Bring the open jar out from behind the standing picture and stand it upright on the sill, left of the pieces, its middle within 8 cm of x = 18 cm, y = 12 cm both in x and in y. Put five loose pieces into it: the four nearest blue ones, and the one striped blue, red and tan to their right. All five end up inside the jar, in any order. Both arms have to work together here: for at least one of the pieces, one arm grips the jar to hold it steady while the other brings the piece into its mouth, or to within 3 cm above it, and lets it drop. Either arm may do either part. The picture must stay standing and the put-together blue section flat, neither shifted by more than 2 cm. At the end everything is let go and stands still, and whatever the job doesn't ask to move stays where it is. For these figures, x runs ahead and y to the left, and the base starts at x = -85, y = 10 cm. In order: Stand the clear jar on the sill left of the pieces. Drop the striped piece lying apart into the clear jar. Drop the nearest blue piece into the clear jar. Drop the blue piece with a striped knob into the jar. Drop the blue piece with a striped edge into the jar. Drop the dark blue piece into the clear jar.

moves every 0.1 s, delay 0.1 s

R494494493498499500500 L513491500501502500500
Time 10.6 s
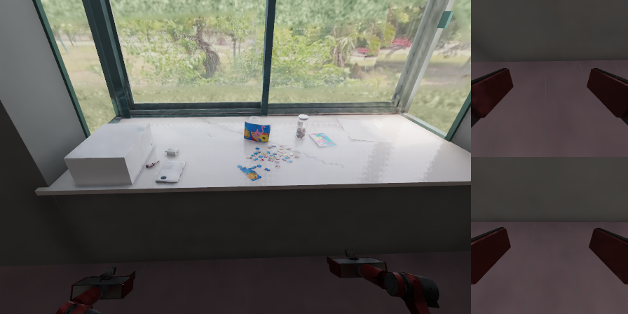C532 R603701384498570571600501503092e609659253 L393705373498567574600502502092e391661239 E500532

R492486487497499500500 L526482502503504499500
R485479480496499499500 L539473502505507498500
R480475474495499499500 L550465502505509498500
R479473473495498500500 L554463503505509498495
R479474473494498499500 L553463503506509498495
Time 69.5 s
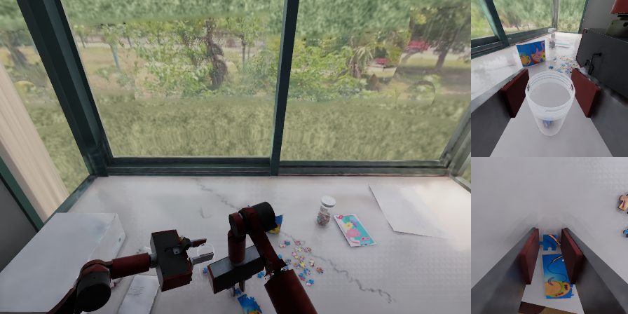C531 R502679345500600500590500543022e545629284 L480648360584530544546501411049e374652268 E500532

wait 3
R500500500500500500506
hold
R500490500
R500480500
R497473502500510502500
R494468504501520505500
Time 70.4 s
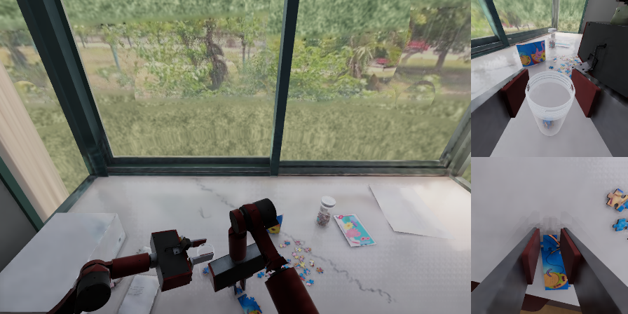C531 R502673345500600500593501536022e544627285 L480648360584530544546501411049e374651268 E500532

R492467505501524506500
R491467505500526507500
R490468506500526507500
R490470507501527507500
R489473507501527507500
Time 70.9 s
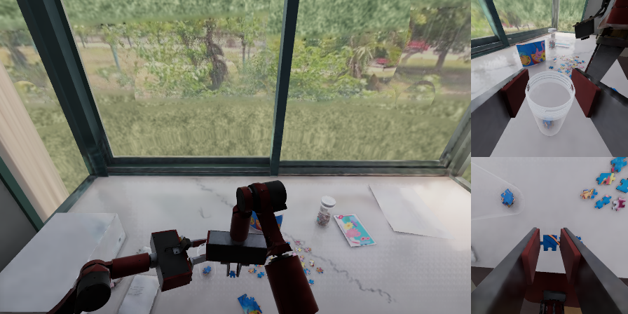C531 R498655348488599505598513486022e538621285 L480648360584530544546501411049e374652268 E500532

R487474508501526507500
R486477509501526506500
R485479509500527506500
R483481510500527507500
R483483511501526507500
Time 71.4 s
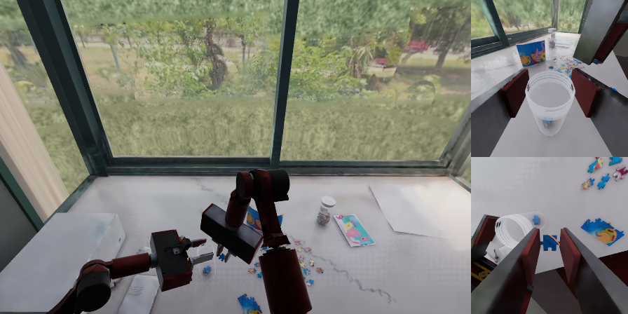C531 R490643353480597514575524439022e530615283 L480648360584530544546501411049e374651268 E500532

R483487510501525506500
R483491510501524506500
R483501511501513504500
R483511511
R488511508
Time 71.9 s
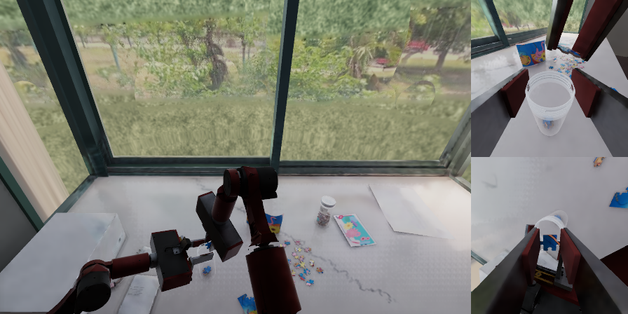C531 R482641358478595523551531419022e526610280 L480648360584530544546501411049e374652268 E500532

R493508505
R497504502
hold
hold
hold
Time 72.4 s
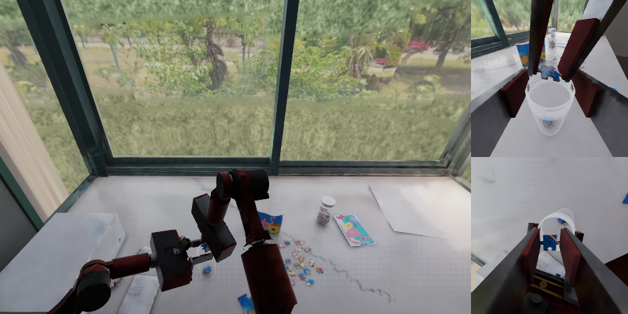C531 R479644360478595523551531420022e526609281 L480648360584530544546501411049e374652268 E500532

R500499500500500500514
R500499500500500500508
hold
hold
hold
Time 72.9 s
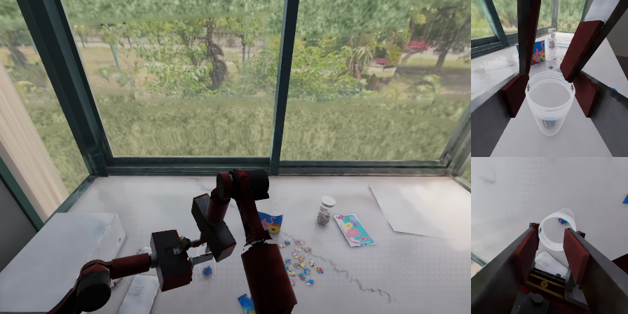C531 R479644360478595523551531419030e526609281 L480648360585530544546501411049e374652268 E500532

hold
hold
R501492500
R502485500
R511482498 L500499500500500500527
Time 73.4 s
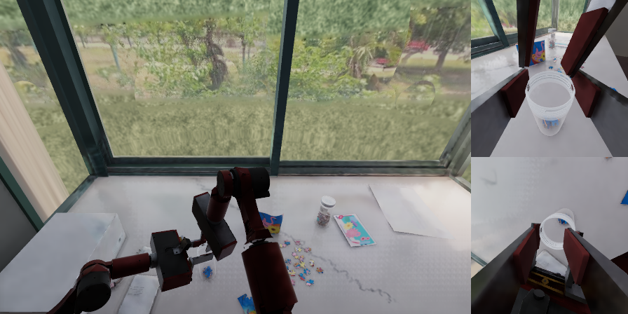C531 R480641360478595523550531419030e526609282 L480648360585530544546501411049e374652268 E500532

R519481494 L499499500500500500527
R524489491 L500500500500500500509
R528496490
R530498490 L493497497
R530498489 L486495493
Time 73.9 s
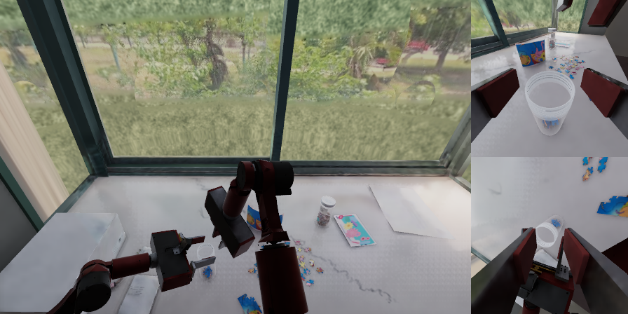C531 R492635356477595523550531420030e527612280 L480648359585531544546501411076e371651267 E500532

R529498489 L479490488
R529498489e511513500 L473486485
R527498491e511512502 L470481485
R525498492 L470476485
R518499493 L477480488
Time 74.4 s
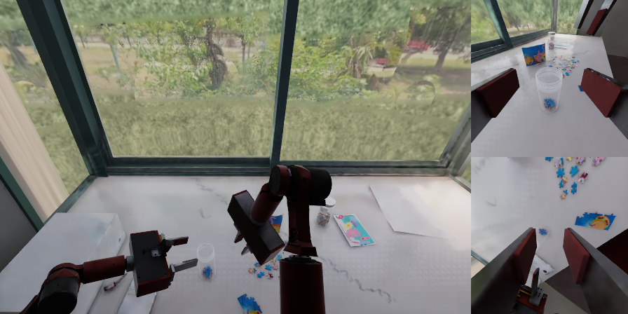C531 R508634350478595523550531419030e531618279 L466639352585530544546501411076e361648263 E500532

R512499496 L485487492
R506499498 L493495496
L498499499
hold
hold
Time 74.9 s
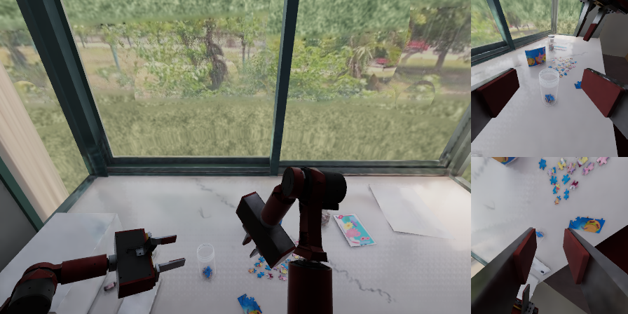C531 R511634349478595523550531419030e533620279 L462635350584531544546501411076e355646261 E500532

hold
hold
hold
hold
hold
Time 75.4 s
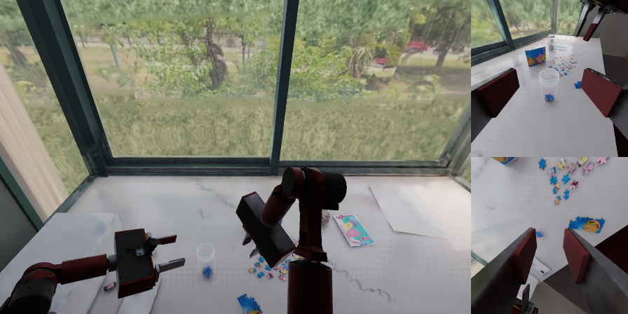C531 R511634349478595523550531419030e533620279 L462635350584531544546501411076e355646261 E500532

hold
hold
hold
hold
hold
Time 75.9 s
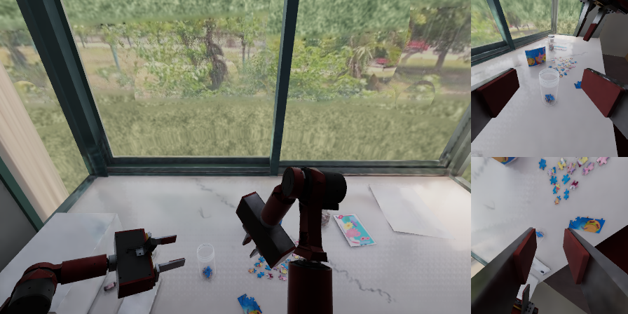C531 R511634349478595523550531419030e533620279 L462635350584531544546501411076e355646261 E500532

done
